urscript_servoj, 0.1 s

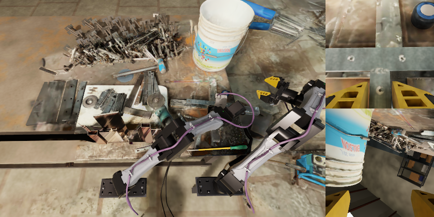R joints -48 137 127 -89 -74 62, 414 -445 185, 69 67 -27, -72 62 -31, 61. L joints -60 144 121 -37 -36 -43, 377 -243 41, 71 -7 -70, -12 -99 -2, 21. Camera -41 41 810, 48 -1 -88, -1 -100 0
servoj([-0.8418, 2.3841, 2.2143, -1.5591, -1.2911, 1.0837]) # right
rq_move(87) # right
servoj([-1.0521, 2.5092, 2.1165, -0.6386, -0.6231, -0.7464]) # left
rq_move(198) # left

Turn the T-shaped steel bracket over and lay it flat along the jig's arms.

servoj([-0.8415, 2.3845, 2.2220, -1.5678, -1.2900, 1.0845]) # right
rq_move(85) # right
servoj([-1.0520, 2.5055, 2.1187, -0.6503, -0.6274, -0.7432]) # left
rq_move(255) # left
